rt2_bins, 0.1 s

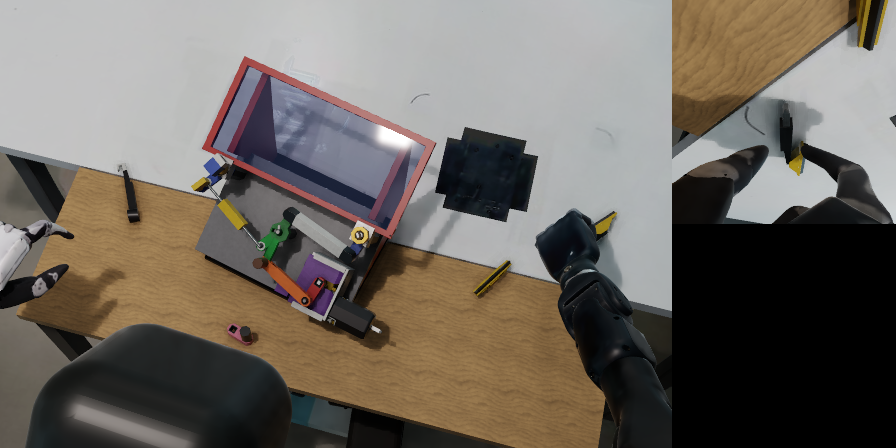R 592 -306 40, 40 -30 -86, 62 78 2, 24, tips 1 90 168, 1 137 181, -12 97 120, -32 101 120, -51 103 119. L 313 324 216, 53 -51 -68, 82 8 57, 34, tips -13 107 156, -14 163 161, 5 116 106, 20 117 104, 41 119 105. Camera -16 -147 1315, 39 13 -91, 31 -95 0

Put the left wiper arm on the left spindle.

0 129 127 126 128 128 128 170 128 128 128 128 128 128 128 128 128 128 128 128 128 128 128 128 128 128 128 128 128 143 128 128 128 128 128 128 128 128 128 128 128 128 128 128 128
